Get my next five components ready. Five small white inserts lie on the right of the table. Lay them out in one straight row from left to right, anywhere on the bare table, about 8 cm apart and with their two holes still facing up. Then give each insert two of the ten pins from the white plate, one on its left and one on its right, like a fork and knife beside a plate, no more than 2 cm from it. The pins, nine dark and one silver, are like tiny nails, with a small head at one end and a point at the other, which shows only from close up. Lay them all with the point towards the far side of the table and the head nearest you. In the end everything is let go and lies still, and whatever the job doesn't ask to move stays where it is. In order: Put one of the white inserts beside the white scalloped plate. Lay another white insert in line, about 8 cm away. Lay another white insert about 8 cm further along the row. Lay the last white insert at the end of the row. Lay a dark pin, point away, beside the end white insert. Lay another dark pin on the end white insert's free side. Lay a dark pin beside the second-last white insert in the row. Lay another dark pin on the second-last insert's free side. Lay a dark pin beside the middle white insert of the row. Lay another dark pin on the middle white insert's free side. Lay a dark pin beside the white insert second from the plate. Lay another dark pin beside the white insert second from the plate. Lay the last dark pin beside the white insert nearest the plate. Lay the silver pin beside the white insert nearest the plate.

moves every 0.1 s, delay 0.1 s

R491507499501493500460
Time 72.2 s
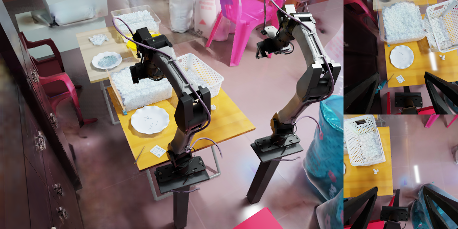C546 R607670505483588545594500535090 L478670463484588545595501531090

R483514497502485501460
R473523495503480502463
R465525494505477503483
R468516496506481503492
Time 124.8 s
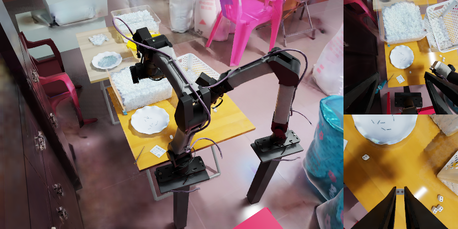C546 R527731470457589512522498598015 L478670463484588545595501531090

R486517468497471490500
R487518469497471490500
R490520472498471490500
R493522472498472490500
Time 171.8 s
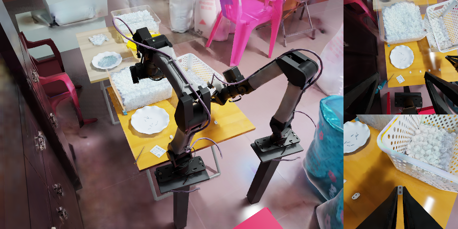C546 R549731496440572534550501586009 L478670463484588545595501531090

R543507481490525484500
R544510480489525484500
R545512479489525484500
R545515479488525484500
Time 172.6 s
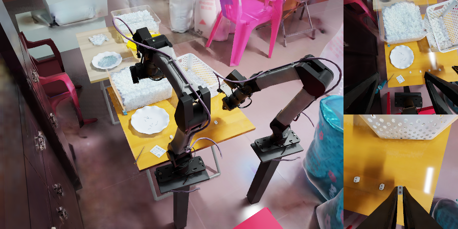C546 R567733483472590533581504559009 L478670463484588545595501531090

R524515492490524489500
R518513496493518491500
R515514499496512493500
R512513501500507494500
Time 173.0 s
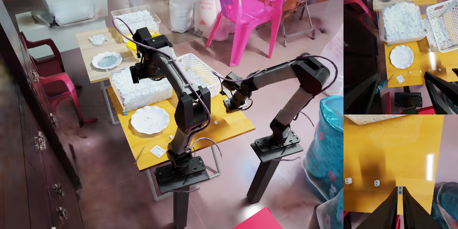C546 R571737480484595527590504542009 L478670463484588545595501531090

R510513502501504495500
R510514502502503495500
R510515502502502495500
R511516501502502495500
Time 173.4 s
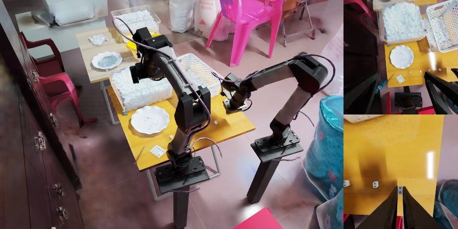C546 R571739480485595526592504540009 L478670463484588545595501531090

R511516501502502495500
R510515502502502495500
R510512502502502495500
R510510502502502495500
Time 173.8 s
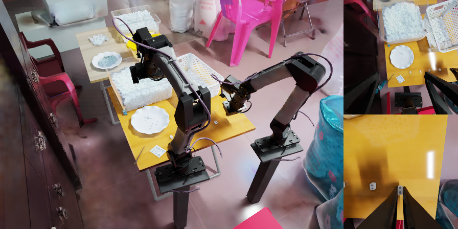C546 R571741480485595526592504539009 L478670463484588545595501531090

R511508501502501495500
R512508500502501495500
R512509500501501494500
R513509500501502494500
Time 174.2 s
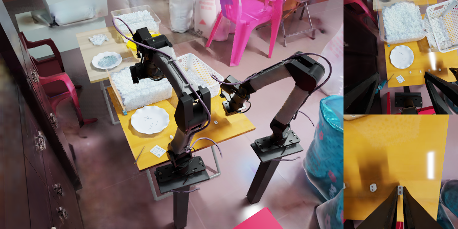C546 R571742481485595526592504539009 L478670463484588545595501531090

R510507500501501495500
R508504500501501497500
R504501501
hold
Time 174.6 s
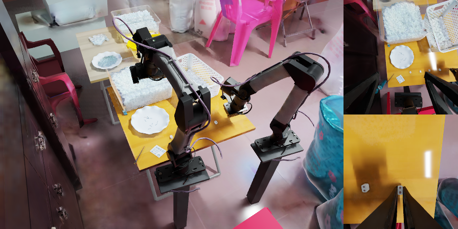C546 R574743480489596527592500538009 L478670463484588545595501531090

hold
hold
hold
R495493503501500502514 L500510501497500499500
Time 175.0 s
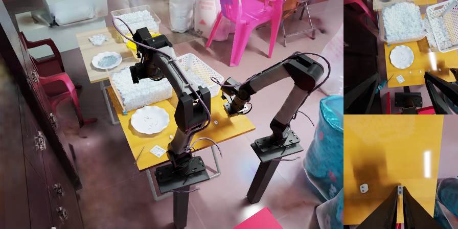C546 R574744481490596528592499538009 L478670463484588545595501531090

R490487506503500504514 L501520502493500498500
R487480508504500506509 L500535503490500497500
R485473510505500507500 L499545504488500496500
R487475509504500506500 L497536503491499497500
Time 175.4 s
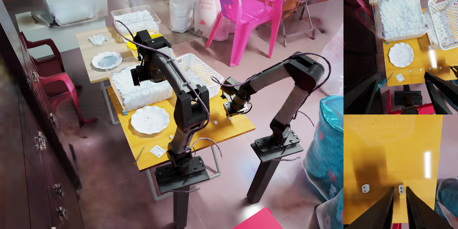C546 R573742481488595529592500538023 L479676463487591540596500530090

R493483504502500503500 L496534505493499499460
R501491499499500499500 L496535506495499499460
R504494496 L498540505494499499460
R506487497499500498500 L497544505493499499466
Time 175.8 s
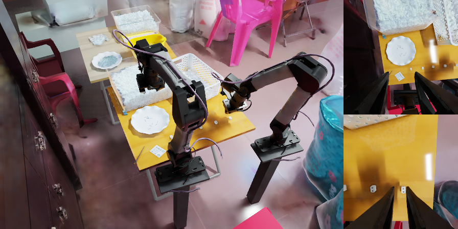C546 R572739482486594530592501538023 L478688463490594531595500530045

R508480499500501499500 L497544507493499499476
R509476500500501499500 L496542507494499499492
R510470504502501500500 L496543507494499499500
R513467507 L496544506494499499500
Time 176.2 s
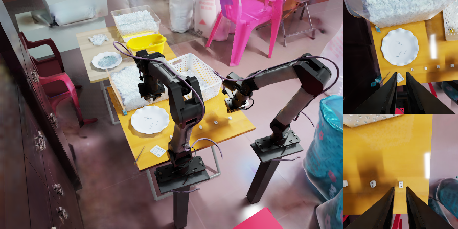C546 R574735481487595530593501538023 L479702464494597523595499530016

R514466508502500500500 L497543505494499499500
R516463511503499500500 L497544505493499499500
R519461511 L497544505493499499500
R519462511502498500500 L497542504493499499500
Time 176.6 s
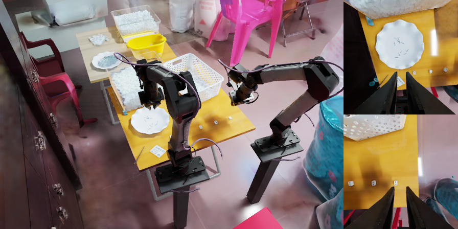C546 R579725485487593533594500535023 L478716465496599516595499530016

R520461511502497500500 L498539503493499499500
R520462509501496501500 L498537502493499499500
R520464509501496501500 L499534501493499499500
R519463510501496502500 L500532498491499498500
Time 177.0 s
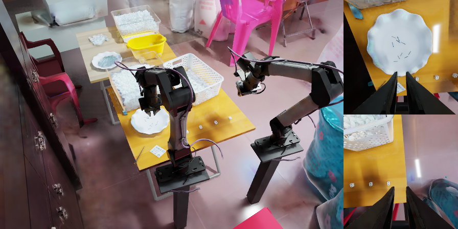C546 R586714491489592538595498533023 L478727466498599510595499530016

R519463510501495502500 L501530497491499498500
R518463509501495502500 L501527496491499498500
R518463510502494503500 L501518496493499499500
R518463510502494503500 L501509496495499499500
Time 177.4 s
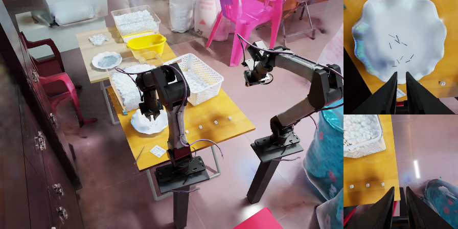C546 R594704496490591540595497531023 L477736467500600503595499531016

R516466508502494503500 L501504497497499500500
R513469507502494503500 L501502497
R509474506501494503500 L501502497
R508479505500494503500 L501502496
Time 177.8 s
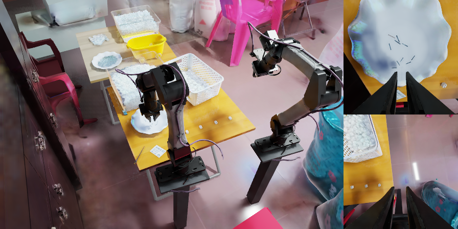C546 R601694501489589544595497531023 L477737467500600502595499531016

R505482504500494504500 L501502497
R503484503500495504500 L501502497
R500485502501495504500 L501501497
R499486503501496504500 L500500498
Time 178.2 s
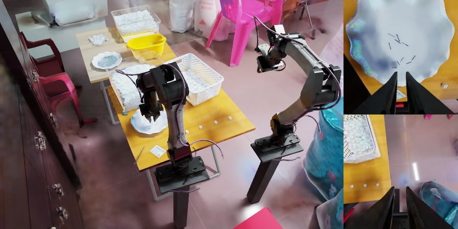C546 R605690503488589544595497532023 L477738466500600501595500532016

R499487503502496504500
R499487503502497504500
R499487503502497504500
R498486503502497503500
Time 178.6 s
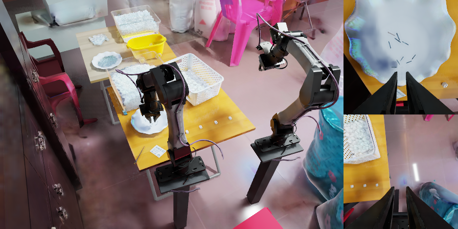C546 R607688504487589544595498532023 L478738466500600500595500532016

R497488502501497503500
R496491501501497503500
R496493500501497503500
R495493500501497504500
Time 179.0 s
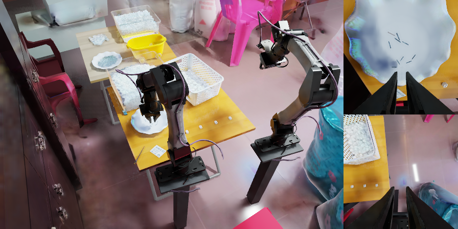C546 R608687505487588545595497533023 L478738466500600500595500532016

R495493500501497504500
R495493499501497504500
R495494500501498503500
R496496500
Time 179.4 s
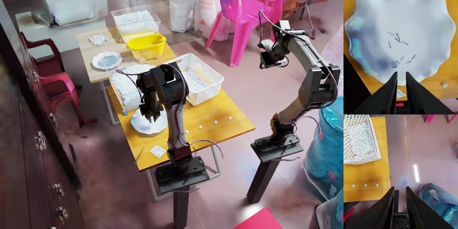C546 R607686505485588545594499534023 L478738466500600500595500532016

R498497500
hold
hold
hold
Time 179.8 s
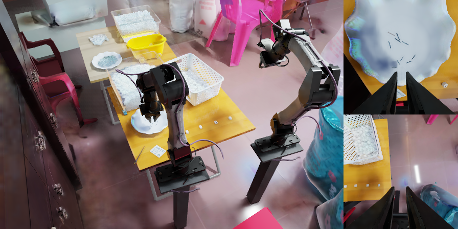C546 R606685505483588545594500535023 L478738466500600500595500532016

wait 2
L501500501500493500500
L502500501500485500500
L502501501500478500500
L502501501500475500500
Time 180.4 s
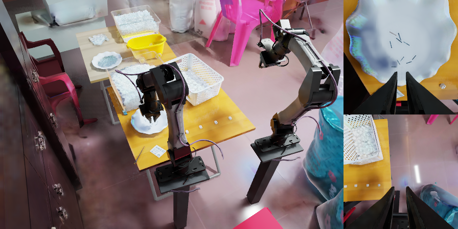C546 R606685505483588545594501535023 L478738466500600500592500538016

L503501501500473500500
L503502502500472500500
L503502502500472500500
L503502502500472500500
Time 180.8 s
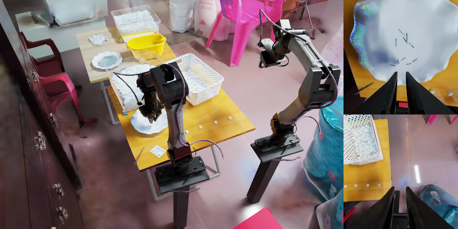C546 R606685505483588545594501535023 L478738466500600499580500560016

L502502502501472500500
L502502503501471500500
L503502503501471500500
L504502503501471500500
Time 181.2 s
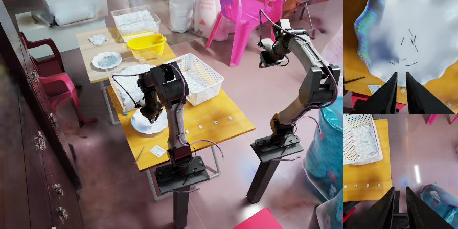C546 R606685505483588545594501535023 L478738466500600499561500579016

L504503503500471500500
L504503502500471500500
L503504502500471500500
L503503503501472500500
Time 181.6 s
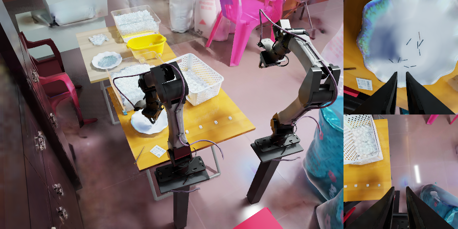C546 R606685505483588545594501535023 L479739467500600499538501592016

L503503503501472500500
L504503502501472500500
L504504502500471500500
L504505501500471500500
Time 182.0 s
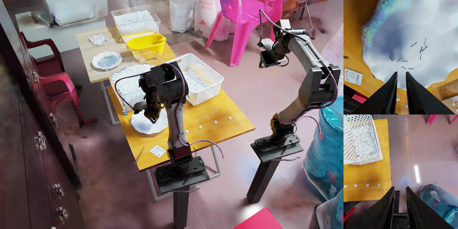C546 R606685505483588545594500535023 L480739468500600500513500599016

L504505500500471500500
L504505500500471500500
L504505499500471500500
L505506498499471499500
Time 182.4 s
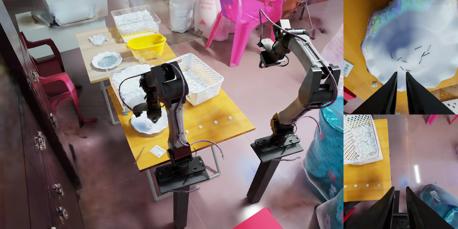C546 R606685505483588545594500535023 L480740469499600500485500599016

L505506497499471499500
L505507496499472499500
L505507496499472499500
L505507496498472499500
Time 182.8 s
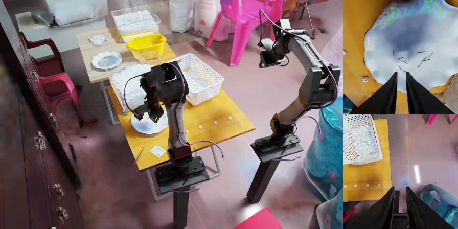C546 R606685505483588545594500535023 L480740470499600501460499591016

L505508494498471499500
L505508494498471499500
L504507494498479499500
L504507493498487499500
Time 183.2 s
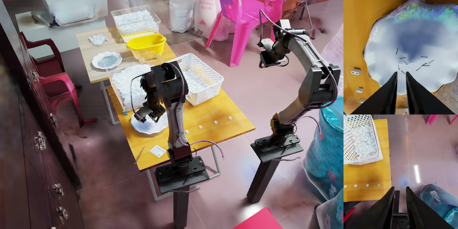C546 R606685505483588545594500535023 L480741470499600501437498578016

L505506492498493499500
L505506492498496499500
L505505492497498499500
L505505492
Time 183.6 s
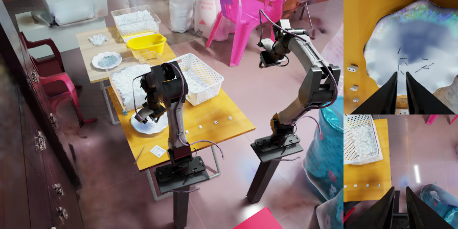C546 R606685505483588545594500535023 L480741470499600501431499573016

L504504494
L503503494
L501501497
L500501498
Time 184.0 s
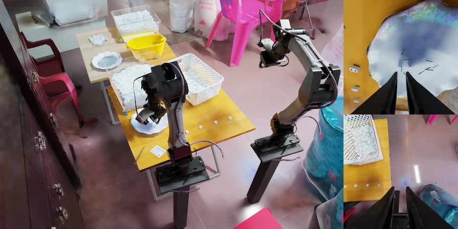C546 R606685505483588545594500535023 L481742469500600500431500572016

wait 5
L500501499
L500502500500499500500
L501505500
L501507501500498500500
L500507501
L500505503
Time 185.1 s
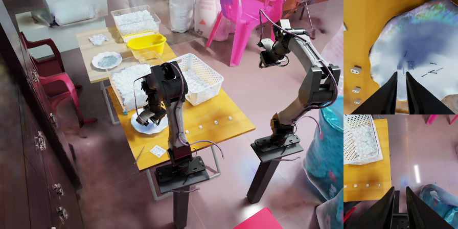C546 R606685505483588545594500535023 L482744468501600497430502572016

L499503504
L499501505
L499501504
L499501504
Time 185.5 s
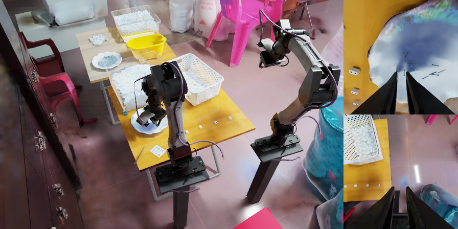C546 R606685505483588545594500535023 L482745467501600497430503571016

L499501504
L499500503
L499500502
hold
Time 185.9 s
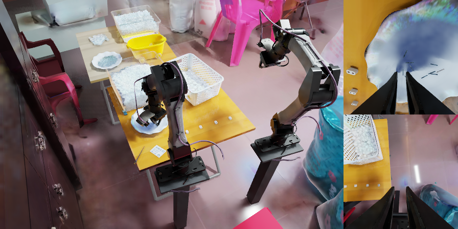C546 R606685505483588545594500535023 L482745468500600498429501571016

hold
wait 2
L500501501
L500502503
L500503503
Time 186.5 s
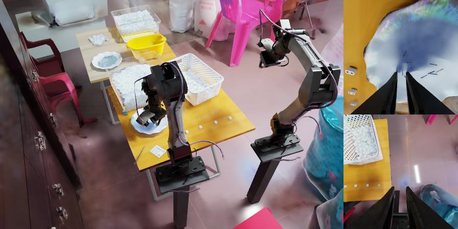C546 R606685505483588545594500535023 L482745468500600499429501571016

L500503503
L499502503
L499501503
L499502502
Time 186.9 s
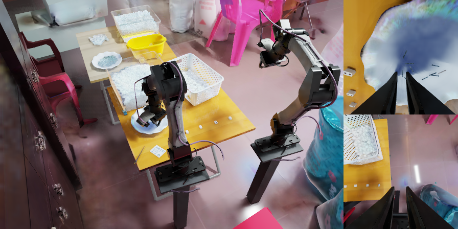C546 R606685505483588545594500535023 L482746469500600498429501571016

L500503501
L500504501
L500504500
L500505500
L500506500
L500506500
L500506500
L500506500
L500506500
L500506500
L500506500
L500506500
L500506500
L500506500
L500506500
L500506500
L500506500
L500506500
L500504500
L500502500
L500502500500500500495
L500502500500500500495
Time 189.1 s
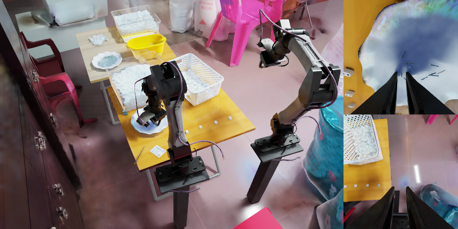C546 R606685505483588545594500535023 L482746469500600499429501571015

L501502500500500500495
L501502499500500499495
L502502498500500499495
L502502498499500499495
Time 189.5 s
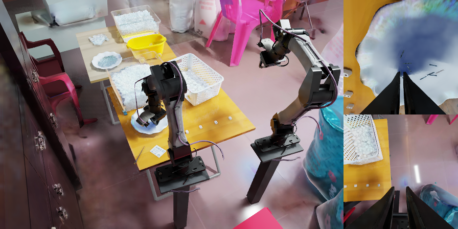C546 R606685505483588545594500535023 L481746470499600500429500571004

L502502498
L501502498
L501502498
L502502498
L500496503501500500508
L498489507503500501500
L496482511505500501500
L495475514507500502500
L496475511505500501500
L497476508504500501500
L498477505503500501500
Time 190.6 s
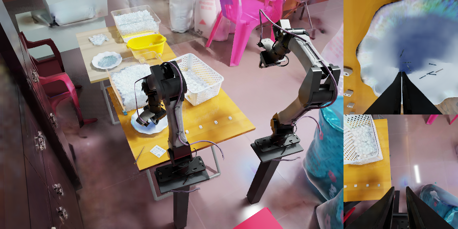C546 R606685505483588545594500535023 L481746470500600499429500571001

L500479502502500500500
L500479501501500500500
L500479501
L498479504
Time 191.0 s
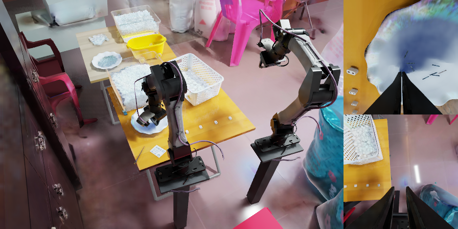C546 R606685505483588545594500535023 L482745468501600496429503571001

L497480507504500501500
L497480508504500501500
L497481508504500502500
L496481509505500502500
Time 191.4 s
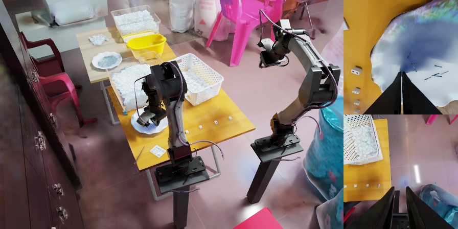C546 R606685505483588545594500535023 L483745467502600495429505571001

L496481510505500502500
L496483509505500502500
L498489506503500501500
L500496501
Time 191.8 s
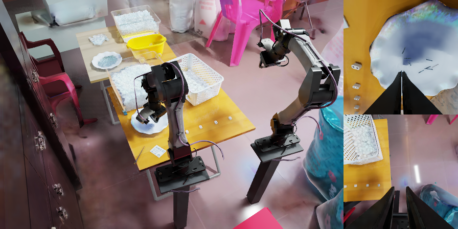C546 R606685505483588545594500535023 L482741469500600499429501571001

hold
hold
hold
hold
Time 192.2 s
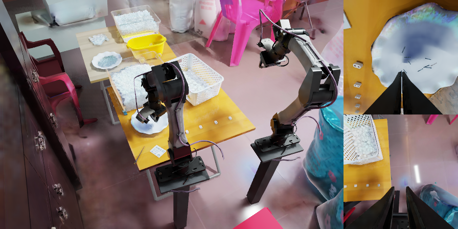C546 R606685505483588545594500535023 L482740469500600499429501571001

hold
L503495501500508500500
L507488502500516500500
L517484503500523500500
L525481504501527500500
L535482503500528500500
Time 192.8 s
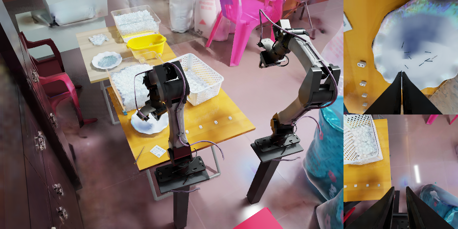C546 R606685505483588545594500535023 L485737470500600499439501579001

L539484502500528500500
L528490501499520500500
L529492501500519500500
L532493502500519500500
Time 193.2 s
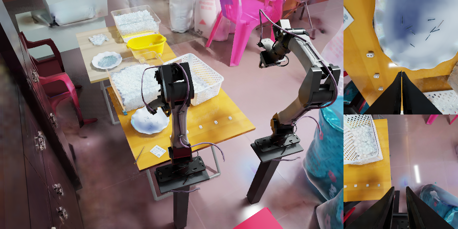C546 R606685505483588545594500535023 L497733471500600499462501592001

L528493502500517500500
L533493503500519500500
L534493504501519500500
L528494504501516501500
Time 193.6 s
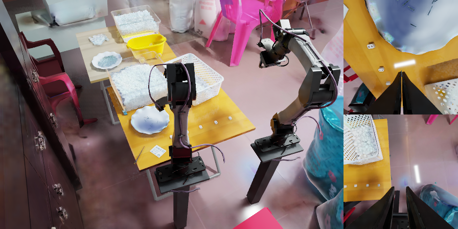C546 R606685505483588545594500535023 L507732472500600499479501598001

L532495504501518501500
L534496505500519501500
L528497504500517501500
L531500504500518501500
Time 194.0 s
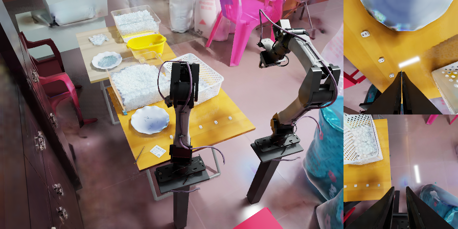C546 R606685505483588545594500535023 L519729474500600500498500600001

L532504503498519501500
L527506502497516501500
L532506503498519501500
L534507503498520501500
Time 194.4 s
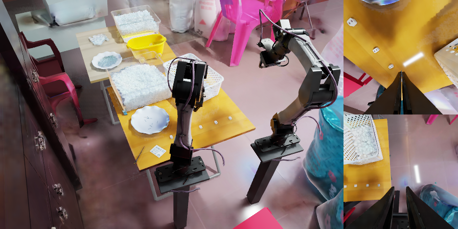C546 R606685505483588545594500535023 L530728475501600501517499599001

L528506503498517501500
L532508503498519501500
L534508503498520502500
L528508503498517502500
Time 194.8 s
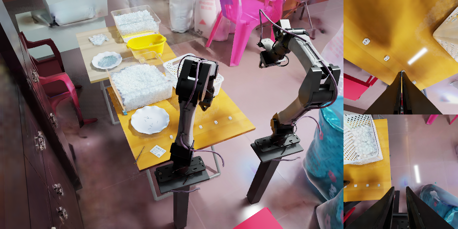C546 R606685505483588545594500535023 L541728476501600501534499594001

L532509503498519502500
L533510503498520502500
L527510504498517502500
L531512503499519502500
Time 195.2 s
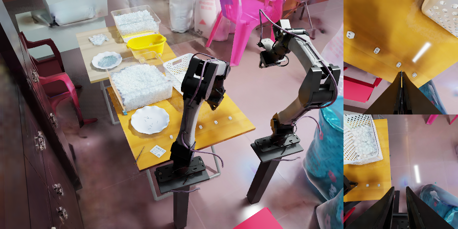C546 R606685505483588545594500535023 L553729478501600501551499586001

L532513503498520502500
L527513503498517502500
L530515503499520502500
L527516502498520502500
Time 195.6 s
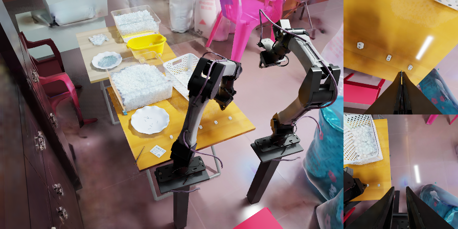C546 R606685505483588545594500535023 L564730479501600501566498575001

L523514503499518502500
L520516502499518502500
L516516501498517502500
L514517502498516502500
